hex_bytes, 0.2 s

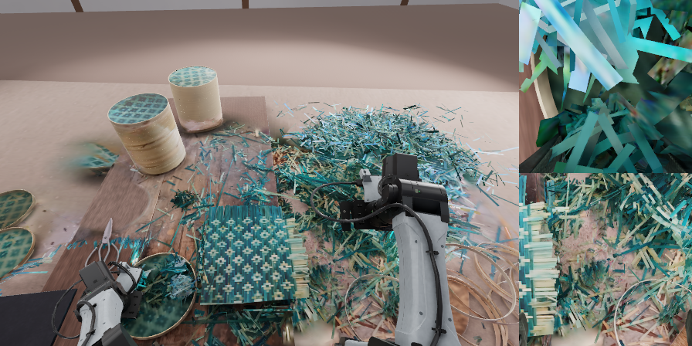R 258 541 362, -3 90 44, 100 2 2, 98. L -404 804 241, -25 94 24, 97 25 1, 56. Camera 847, 0 71 70, 100 1 0

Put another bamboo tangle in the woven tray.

8008008008008008000007ED8148417F780A7FA80C
